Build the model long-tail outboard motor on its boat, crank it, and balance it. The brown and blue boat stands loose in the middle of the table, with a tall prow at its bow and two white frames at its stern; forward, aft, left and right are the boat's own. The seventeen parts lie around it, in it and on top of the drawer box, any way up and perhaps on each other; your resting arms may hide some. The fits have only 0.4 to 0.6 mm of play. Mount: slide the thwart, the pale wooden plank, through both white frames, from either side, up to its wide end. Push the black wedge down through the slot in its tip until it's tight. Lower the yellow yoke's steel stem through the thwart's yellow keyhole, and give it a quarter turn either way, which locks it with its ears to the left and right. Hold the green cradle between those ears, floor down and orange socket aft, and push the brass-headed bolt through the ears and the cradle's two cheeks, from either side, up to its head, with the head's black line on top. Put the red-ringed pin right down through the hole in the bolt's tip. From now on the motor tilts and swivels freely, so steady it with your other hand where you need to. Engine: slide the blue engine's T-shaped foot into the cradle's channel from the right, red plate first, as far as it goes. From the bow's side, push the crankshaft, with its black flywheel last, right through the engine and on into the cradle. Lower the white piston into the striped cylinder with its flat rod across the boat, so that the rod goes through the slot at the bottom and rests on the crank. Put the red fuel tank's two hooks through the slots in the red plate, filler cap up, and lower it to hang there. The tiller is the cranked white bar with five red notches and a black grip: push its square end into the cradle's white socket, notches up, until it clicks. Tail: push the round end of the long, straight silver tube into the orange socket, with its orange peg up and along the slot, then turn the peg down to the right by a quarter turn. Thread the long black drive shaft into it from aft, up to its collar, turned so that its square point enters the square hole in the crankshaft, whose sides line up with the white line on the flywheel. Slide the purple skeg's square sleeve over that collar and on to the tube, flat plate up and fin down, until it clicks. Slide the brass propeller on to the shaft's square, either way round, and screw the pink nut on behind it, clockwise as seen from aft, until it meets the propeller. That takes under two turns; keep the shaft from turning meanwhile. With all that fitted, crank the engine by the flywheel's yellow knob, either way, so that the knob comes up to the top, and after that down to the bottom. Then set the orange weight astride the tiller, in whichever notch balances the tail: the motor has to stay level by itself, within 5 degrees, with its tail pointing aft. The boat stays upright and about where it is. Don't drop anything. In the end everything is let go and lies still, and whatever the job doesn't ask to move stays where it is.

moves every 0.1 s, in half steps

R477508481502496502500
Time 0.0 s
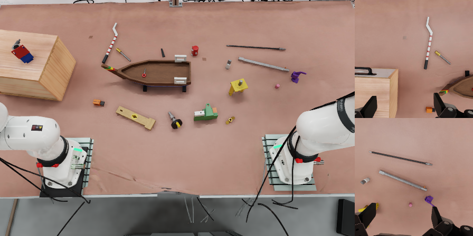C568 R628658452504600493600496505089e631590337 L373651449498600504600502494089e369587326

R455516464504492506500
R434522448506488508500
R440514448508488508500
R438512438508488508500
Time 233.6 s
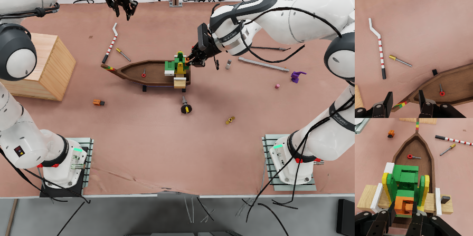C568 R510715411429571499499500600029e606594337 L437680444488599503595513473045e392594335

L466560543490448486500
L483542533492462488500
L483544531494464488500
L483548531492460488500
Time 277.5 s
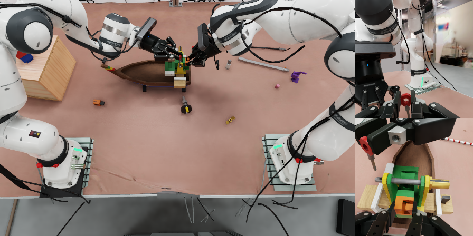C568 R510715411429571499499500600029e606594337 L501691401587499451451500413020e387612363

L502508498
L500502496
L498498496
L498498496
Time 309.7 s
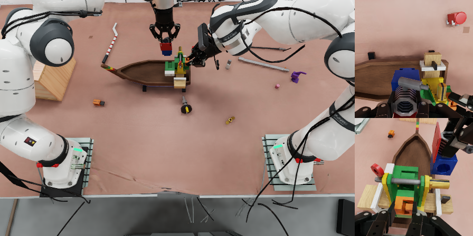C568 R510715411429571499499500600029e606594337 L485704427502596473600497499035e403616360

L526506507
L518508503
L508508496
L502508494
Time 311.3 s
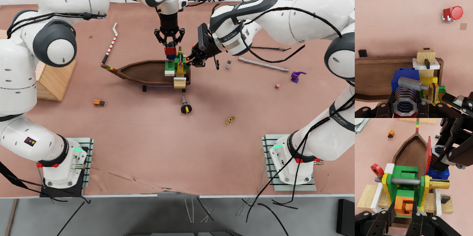C568 R510715411429571499499500600029e606594337 L490708424503596472600497500035e404618360

L488498496
L492500498
hold
hold
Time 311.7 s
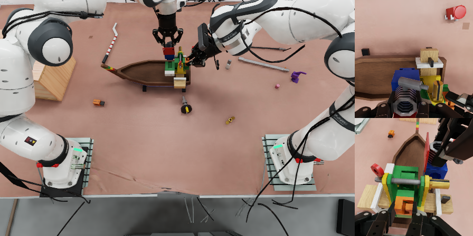C568 R510715411429571499499500600029e606594337 L488707423502596473600498500035e403616360

L504502502
L504502502
L504502502
L504502500500500502490
L504504496500500506490
L504504492
L504504488
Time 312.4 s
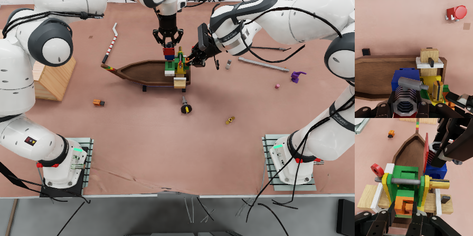C568 R510715411429571499499500600029e606594337 L488707423502596473600499501035e403616360

L504502488
L500502488
L498502490
L498502490
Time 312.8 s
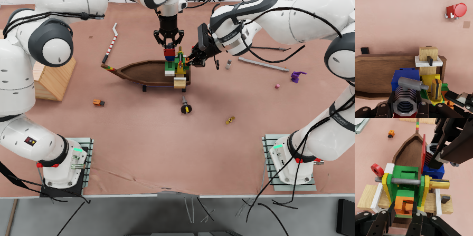C568 R510715411429571499499500600029e606594337 L489708422501596473600499501035e404616359

L498500490
L498500492
L498500492
L496498494
L496498494
L496498496
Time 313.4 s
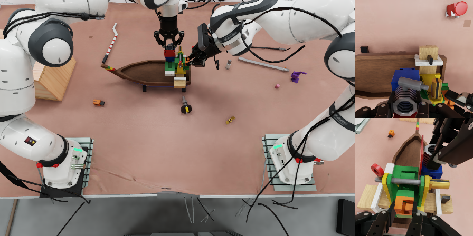C568 R510715411429571499499500600029e606594337 L489708421501596473600499500035e404616359

L496498496
L496498498
L496498500
L496498502
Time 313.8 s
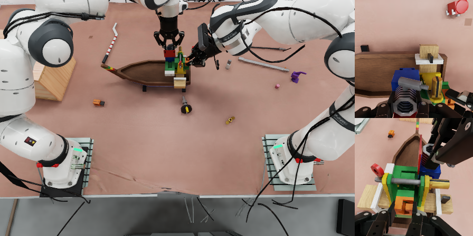C568 R510715411429571499499500600029e606594337 L489708420500596472600500500035e404616359

L498498502
hold
hold
hold
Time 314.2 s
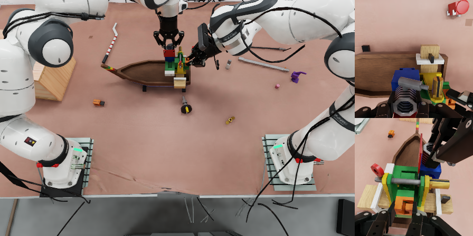C568 R510715411429571499499500600029e606594337 L489708421500596473600500500035e404616359

hold
L500500498
L502500498
L502500496
L502500496
L500500496
L500500496
L500500496
L500500494
L500500494
L500500494
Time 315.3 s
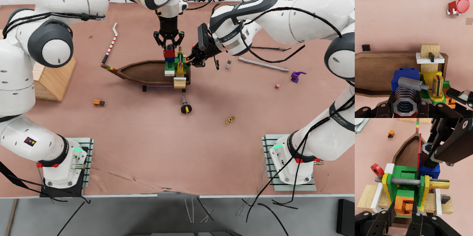C568 R510715411429571499499500600029e606594337 L489708420499596473600501500035e404615359

L500500496
L500500496
L500500496
L500500496
L500500496
L500500496
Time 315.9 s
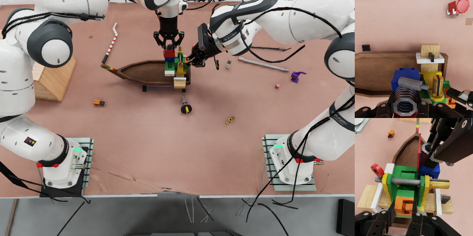C568 R510715411429571499499500600029e606594337 L489708420499596473600501500035e404615358

L502500496
hold
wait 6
L502502498
hold
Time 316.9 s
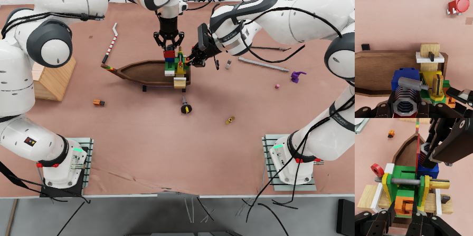C568 R510715411429571499499500600029e606594337 L489708419500596473600500500035e404615358

L502500500
hold
L502500500
hold
L502500498
hold
L500500496
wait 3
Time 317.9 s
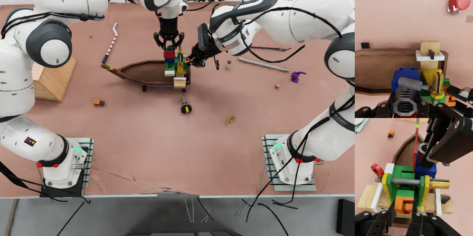C568 R510715411429571499499500600029e606594337 L489708418500596472600501500035e404615358

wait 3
L500500504
L500500504
L500500504
L500500504
hold
hold
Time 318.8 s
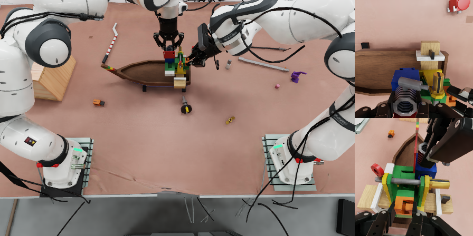C568 R510715411429571499499500600029e606594337 L489708418500596472600500500035e403614358

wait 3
L500500496
L500500492
L500500488
L499500484
L499500480
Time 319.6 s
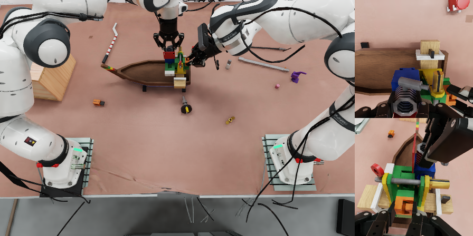C568 R510715411429571499499500600029e606594337 L489708418500596473600500500035e403613357

L499500476
L499500474
L499500472
L499500474
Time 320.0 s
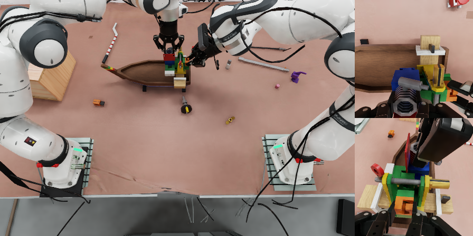C568 R510715411429571499499500600029e606594337 L489708415500596473600500500035e402611356

L499500474
L499500476
L499500478
L499500480
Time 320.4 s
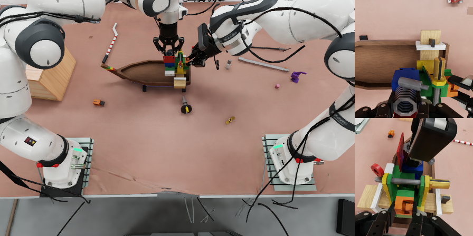C568 R510715411429571499499500600029e606594337 L489708412500596473600500500035e402610354

L499500482
L498500486
L500500490
L500500492
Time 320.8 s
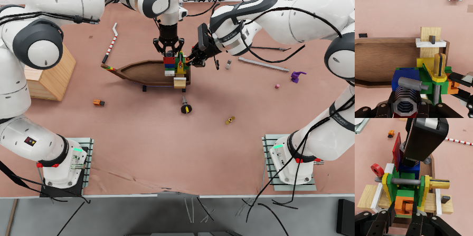C568 R510715411429571499499500600029e606594337 L489708411500596474600500500035e401609353

L500500494
L500500494
L500500494
L500500496
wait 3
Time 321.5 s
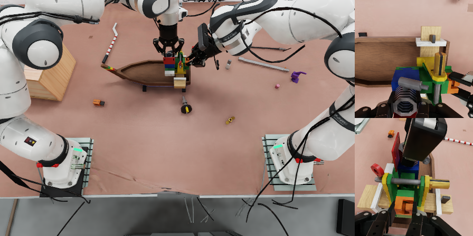C568 R510715411429571499499500600029e606594337 L489708410500596473600500500035e401609353

L500500498498500500514
L500500498498500500514
L500500498498500500514
L500500498500502500507
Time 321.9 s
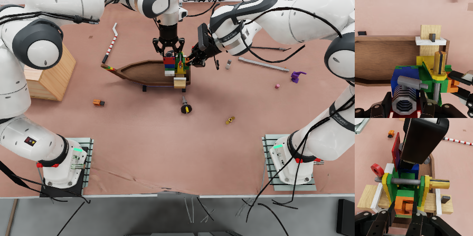C568 R510715411429571499499500600029e606594337 L489708410500596472600500501049e401609353

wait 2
L496500504
L496500504
L496500504
L498500504
hold
L498494504
L498488506
L498478508
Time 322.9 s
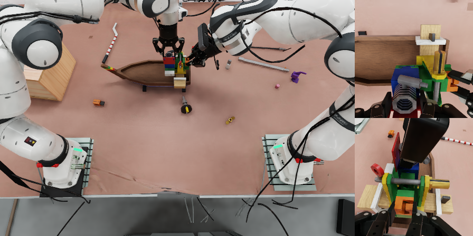C568 R510715411429571499499500600029e606594337 L489707410500596472600500501049e401609353

L500472510
L502464514
L503458518
L505444524
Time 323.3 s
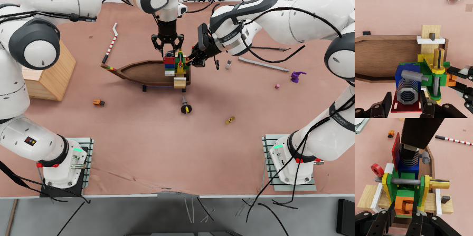C568 R510715411429571499499500600029e606594337 L488702410500596473600500500049e400607352

L507432528
L502430506516498503537
L499432484532496503537
L498448448542494505535
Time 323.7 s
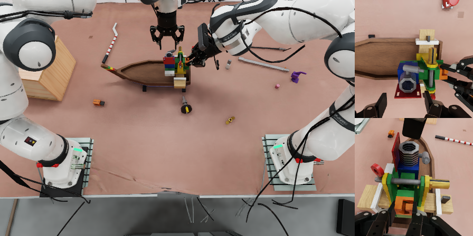C568 R510715411429571499499500600029e606594337 L488693412500597477600500501063e399605350

L497464420546492508523
L493480412542492507510
L493500412536492507500
L499514416532492505500
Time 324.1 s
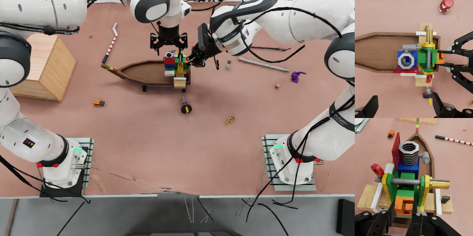C568 R510715411429571499499500600029e606594337 L489688399497600495600503503086e395595334

L502520432526492503500
L512526434524494501500
L520528435522494499500
L520522451518494499500
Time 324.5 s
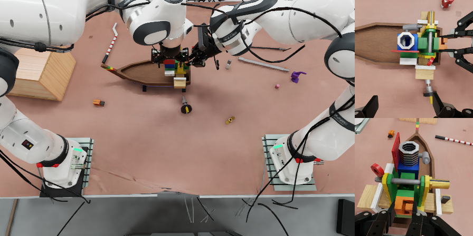C568 R510715411429571499499500600029e606594337 L490692386495600507600504506086e393591325

L524526447518494499500
L528528445520494499500
L528526453518494499500
L532530445520496499500
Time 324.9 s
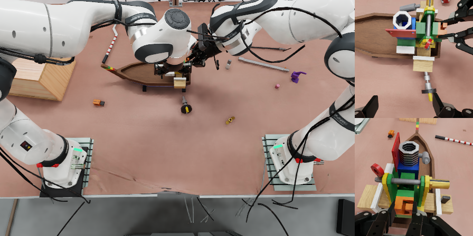C568 R510715411429571499499500600029e606594337 L493697377494599513599505509086e393590322

L534534443522496499500
L532528453520496497500
L538536449520496497500
L542544449522496497500
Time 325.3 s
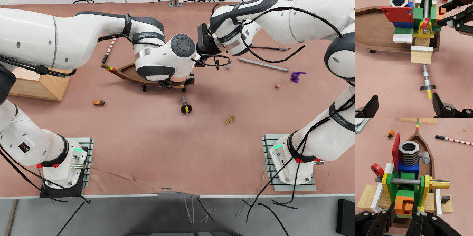C568 R510715411429571499499500600029e606594337 L495702369492597521599506510086e394590320

L541540459520496497500
L550552454522496497500
L556562452524496497500
L562572448526496497500
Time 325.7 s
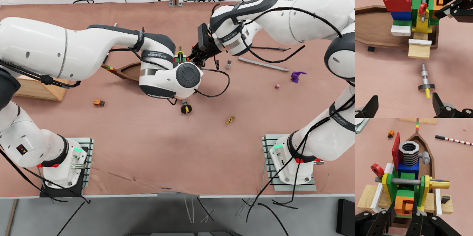C568 R510715411429571499499500600029e606594337 L498708361491593535599505513086e398592320

L556560456518496499500
L556564458522496499500
L557566466528496501500
L563568468532494499500
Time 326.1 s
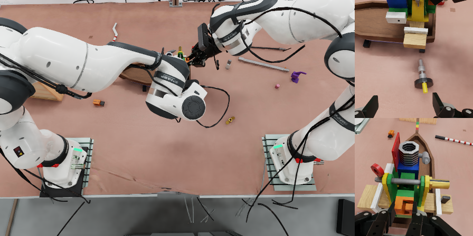C568 R510715411429571499499500600029e606594337 L501717354490588547599504514086e406596321

L569576464536494501500
L571578470536494501500
L567574476534496501500
L561560486526496499500
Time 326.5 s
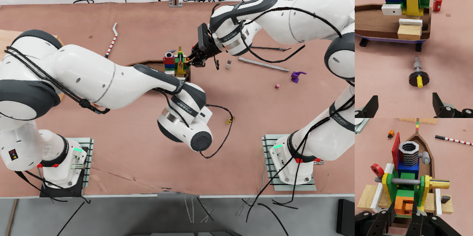C568 R510715411429571499499500600029e606594337 L506727348488578561599504515086e417603320

L550552504518496499500
L543542516514496496500
L537536523510496496500
L533532521510496496500
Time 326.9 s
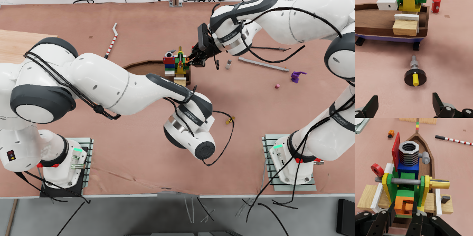C568 R510715411429571499499500600029e606594337 L508732349486575565599504516086e423608320

L531530515510498496500
L532530511510498496500
L532530507510498496500
L532530507510498496500
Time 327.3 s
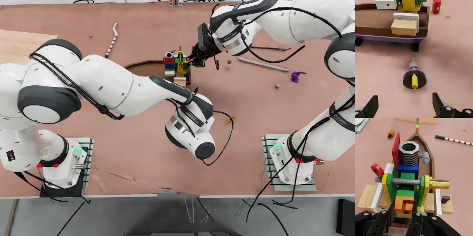C568 R510715411429571499499500600029e606594337 L508735351486573566599503517086e425609321

L532528507508498496500
L530522505506500496500
L530516505506500496500
L528512503506500496500
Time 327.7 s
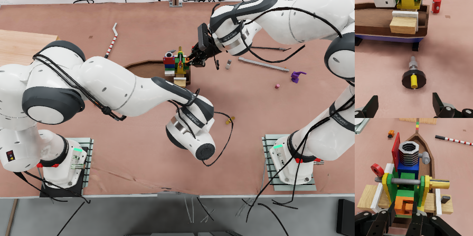C568 R510715411429571499499500600029e606594337 L508737351486573567599504517086e426611321

L528512503506498496500
L528512503506498496500
L524512501
L518512499
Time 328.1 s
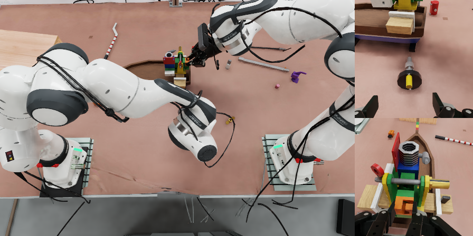C568 R510715411429571499499500600029e606594337 L511738352487571569598502517086e428613320

L510508500
L504502502
L500496504
L496494502
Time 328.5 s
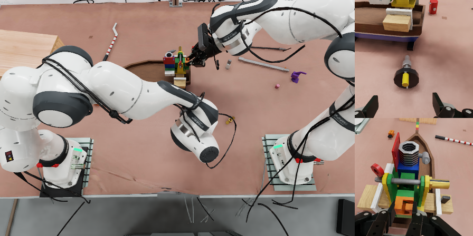C568 R510715411429571499499500600029e606594337 L512739352486571569598501518086e430615320

L496494500
L494494500
L494494500
L494494500
L494494500
L494494500
L494494500
L492508512
L487524524500500498500
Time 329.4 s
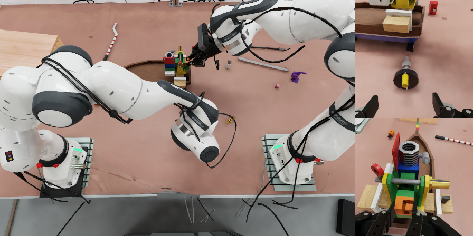C568 R510715411429571499499500600029e606594337 L512739353486571570598501518086e430614320

L487536534
L489544538
L493550536
L497552530
